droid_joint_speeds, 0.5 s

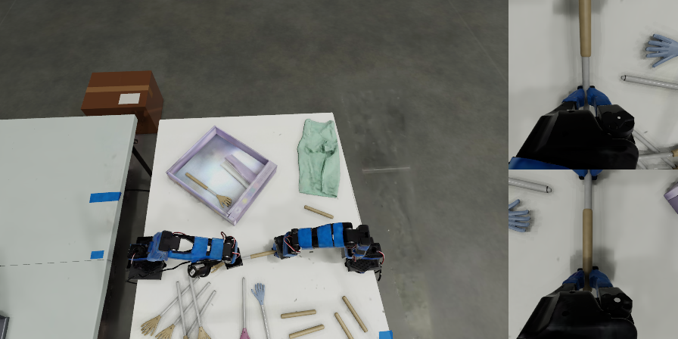R joints 5 10 15 50 -72, 15 -67 39, 1 25 -97, 98 21 6, 12. L joints 4 31 -15 71 -71, -27 60 37, -1 -9 -100, -98 -21 2, 8. Camera -162 14 911, 47 -1 -88, 0 -100 1

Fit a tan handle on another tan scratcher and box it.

[-0.04, 0.55, -0.85, 0.36, -0.03, 1.00, -0.03, 0.31, -0.43, 0.13, -0.03, 1.00]
